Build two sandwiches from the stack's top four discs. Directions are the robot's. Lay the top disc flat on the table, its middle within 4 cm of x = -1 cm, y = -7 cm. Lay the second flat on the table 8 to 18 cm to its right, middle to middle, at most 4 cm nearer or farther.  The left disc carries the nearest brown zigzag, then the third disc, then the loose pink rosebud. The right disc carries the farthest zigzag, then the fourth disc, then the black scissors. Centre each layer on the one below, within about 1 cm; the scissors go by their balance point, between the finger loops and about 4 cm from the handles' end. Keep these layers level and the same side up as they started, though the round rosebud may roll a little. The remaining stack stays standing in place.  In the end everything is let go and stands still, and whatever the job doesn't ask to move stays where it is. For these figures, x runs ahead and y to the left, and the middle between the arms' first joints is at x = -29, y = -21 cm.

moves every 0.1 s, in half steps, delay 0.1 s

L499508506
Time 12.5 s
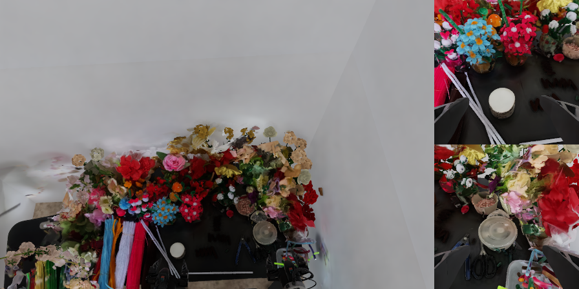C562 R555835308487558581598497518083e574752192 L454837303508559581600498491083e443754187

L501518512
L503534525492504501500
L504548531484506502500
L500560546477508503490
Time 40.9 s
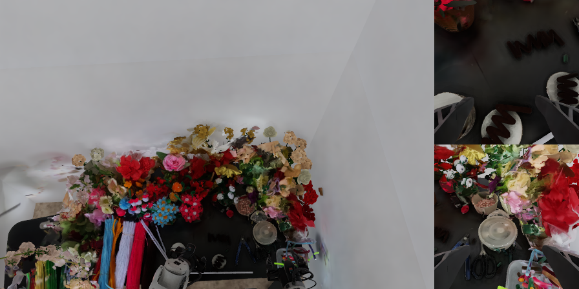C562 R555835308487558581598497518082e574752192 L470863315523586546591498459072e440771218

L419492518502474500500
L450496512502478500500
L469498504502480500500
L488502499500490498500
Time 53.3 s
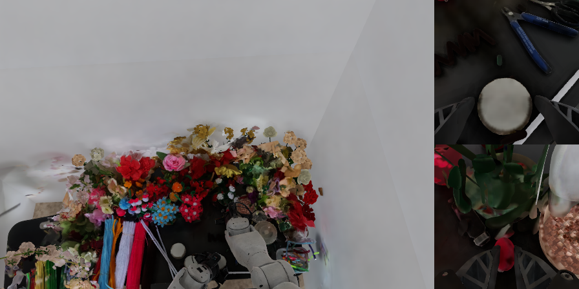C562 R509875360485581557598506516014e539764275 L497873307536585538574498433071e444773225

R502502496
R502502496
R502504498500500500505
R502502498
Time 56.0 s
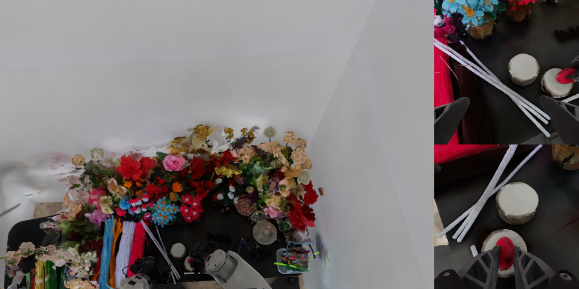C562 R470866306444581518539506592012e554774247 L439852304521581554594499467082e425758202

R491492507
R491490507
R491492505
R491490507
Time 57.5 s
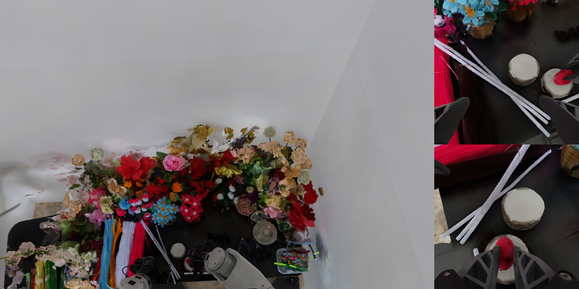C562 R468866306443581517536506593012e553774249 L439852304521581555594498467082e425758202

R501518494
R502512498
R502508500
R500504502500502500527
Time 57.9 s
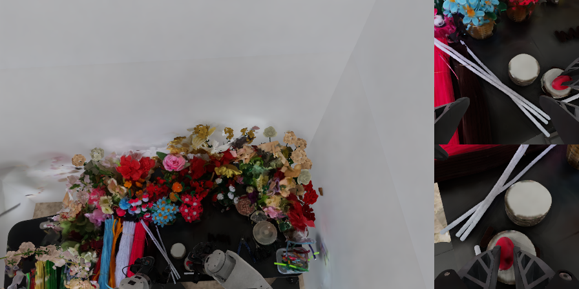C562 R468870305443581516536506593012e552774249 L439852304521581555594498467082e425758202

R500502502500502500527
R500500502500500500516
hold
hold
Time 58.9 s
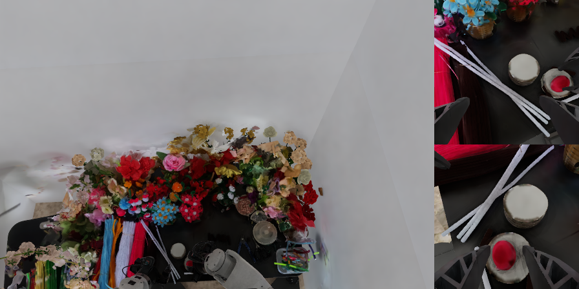C562 R469866306444581517537506593038e554774248 L439852304521581555594498467082e425758202

R577476510497524496482
R605494515497528496482
R623510515495534493490
R617512512495536493500
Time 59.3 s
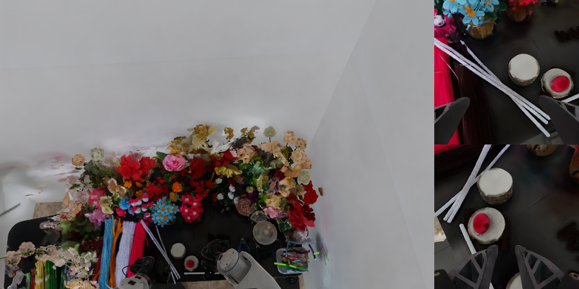C562 R486863308451584524554507584021e563774239 L439852304521581555594498467082e425758202

R617514512493538491500
R619514513493540489500
R617512514493540491500
R617512512493540491500
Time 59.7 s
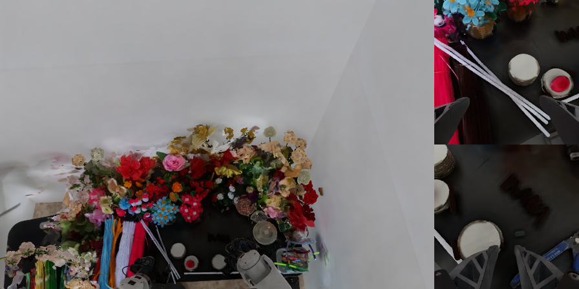C562 R513866311466588533578506563021e567773230 L439852304521581555594498467082e425758202

R617512514495540489500
R611512514493538491500
R589510511493534493500
R575506511497532494500
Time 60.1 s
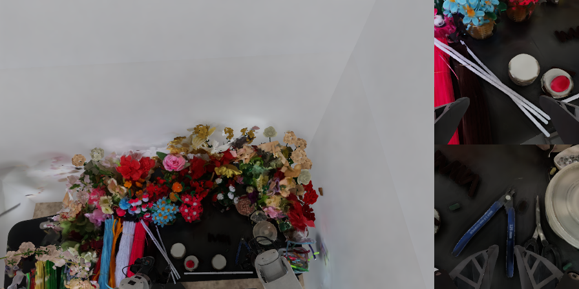C562 R533868314480591536591503542021e567772226 L439852304521581555594498467082e425758202

R544506503497526496500
R528504501495520495500
R510502501498510498500
R506500503
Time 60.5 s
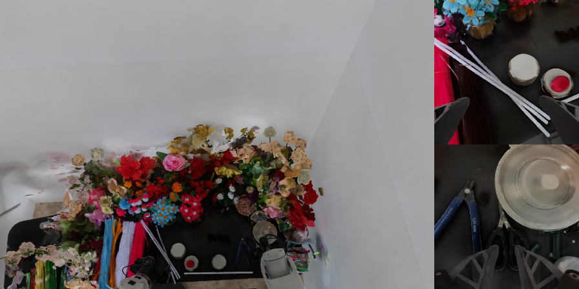C562 R542869315489593536596501526021e564772225 L439852304521581555594498467082e425758201

hold
hold
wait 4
R500512498
R498524498
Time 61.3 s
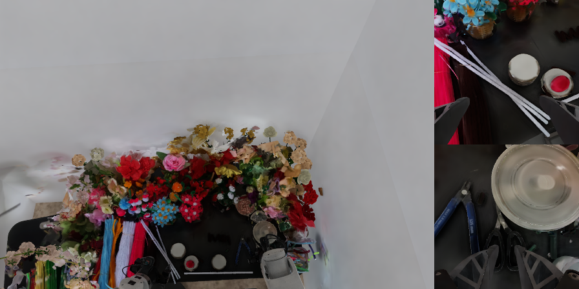C562 R542869315490593537597501526021e563772225 L439852304521581555594498467082e425758201

R498528498
R498528500
R500520500
R498512502
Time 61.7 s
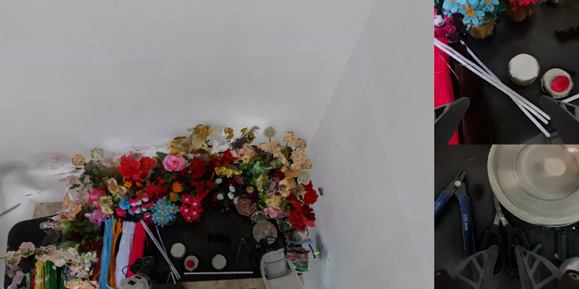C562 R542875314490593537597501525021e562773227 L439852304521581555594498467082e425758201

R498504504500500500479
R498502502500500500479
R498500502500498500489
R498500502500498500489
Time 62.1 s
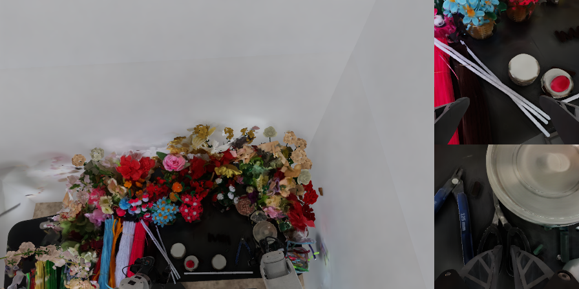C562 R542876315490593536597500526011e562773227 L439852304521581555594498467082e425758201

R500500500500500500489
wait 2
R500486496
R503474490
R480464485500492500490
R456458478500484500490
R408468477500476502490
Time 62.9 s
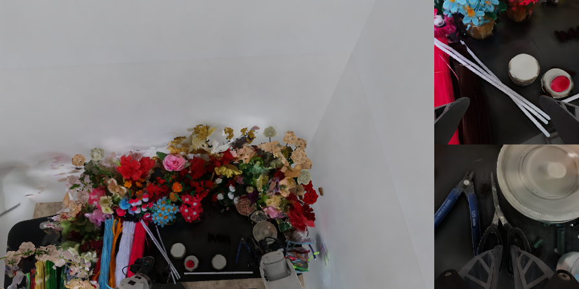C562 R540870312489593536596500529011e563772225 L439852304521581555594498467082e425758201

R378484477500472502490
R364490479500468502490
R371492480500466500490
R395494483502468500490
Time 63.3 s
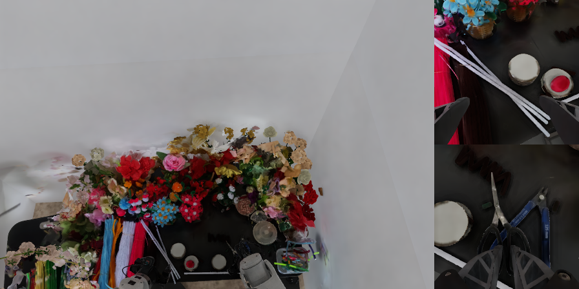C562 R516867308482593532587500548011e560773225 L439852304521581555594498467082e425758201

R415494486502468502490
R449496492500474500490
R470498498500480500490
R488500501500490500490
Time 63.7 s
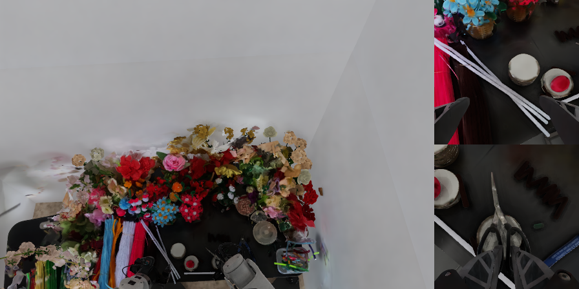C562 R501866305475593528576501565011e559774230 L439852304521581555594498467082e425758201

hold
hold
hold
R502508500
R502518500
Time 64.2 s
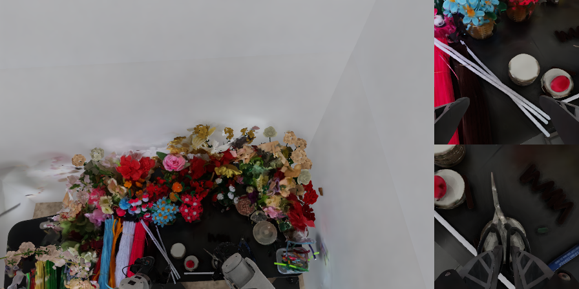C562 R500866305474593527574501567011e559774231 L439852304521581555594498467082e425758201

R502520498
R500518500
R500512502
R500508502
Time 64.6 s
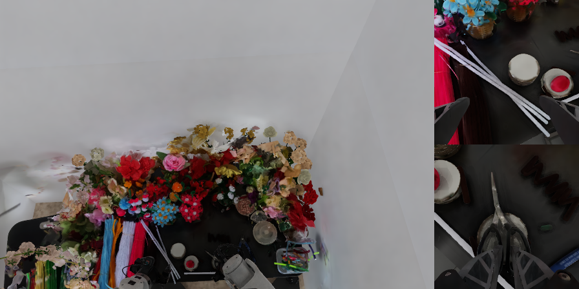C562 R501870304474593527574501568011e559774232 L439852304521581555594498467082e425758201

R498504502500500500514
R498500502500500500509
R498498502500500502505
hold
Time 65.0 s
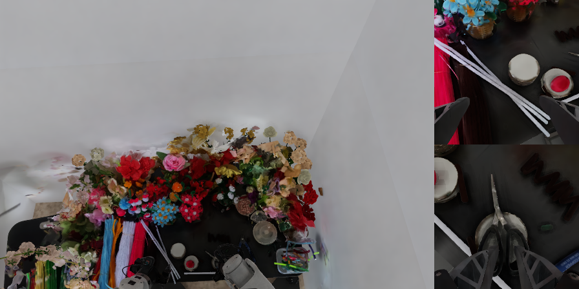C562 R501871305474593527574501568020e559774233 L439852304521581555594498467082e425758201

hold
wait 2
R500490502
R500480502
R515464496506510503500
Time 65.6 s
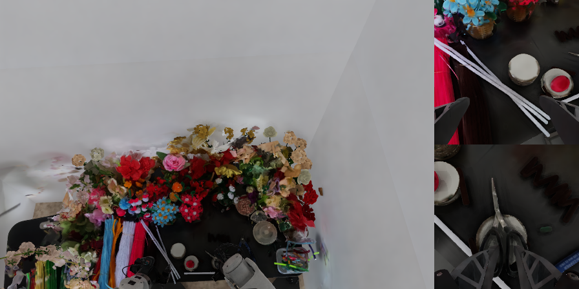C562 R501870305474593527574501568019e559774231 L439852304521581555594498467082e425758201

R527452491509520505500
R554452485513528508540
R573450483515534510540
R573464479515536508540
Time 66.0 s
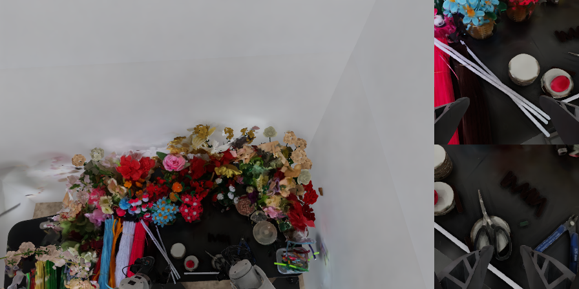C562 R508859305475588539583499555043e561771220 L439852304521581555594498467082e425758201

R557472483515536510529
R534486484511530509516
R524494489509526505506
R509498493506514503500
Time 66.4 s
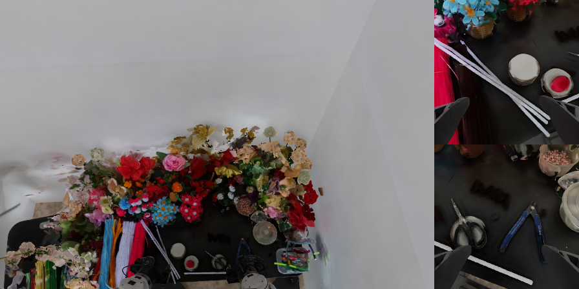C562 R519854303481581555595500532081e561765206 L439852304521581555594498467082e425758201

R503502492
hold
hold
hold
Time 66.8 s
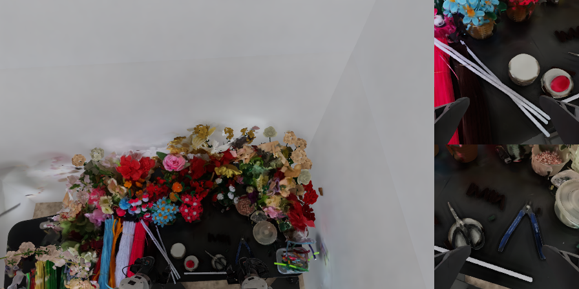C562 R519854302482581556595500530081e559764204 L439852304521581555594498467082e425758201

hold
hold
hold
hold
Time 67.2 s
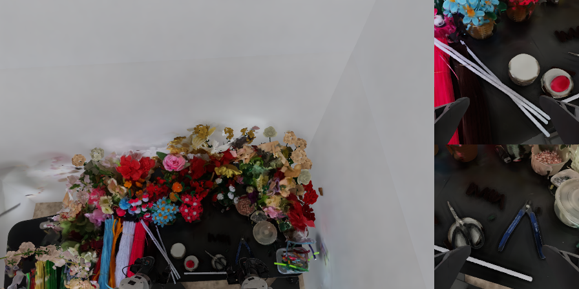C562 R519854302482581556595500530081e559764204 L439852304521581555594498467082e425758201

hold
hold
hold
hold
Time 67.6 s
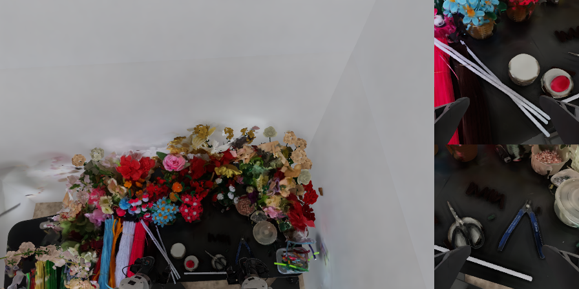C562 R519854302482581556595500530081e559764204 L439852304521581555594498467082e425758201

hold
hold
hold
hold
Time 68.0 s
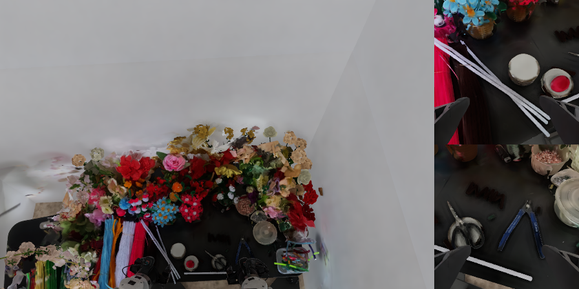C562 R519854302482581556595500530081e559764204 L439852304521581555594498467082e425758201

done
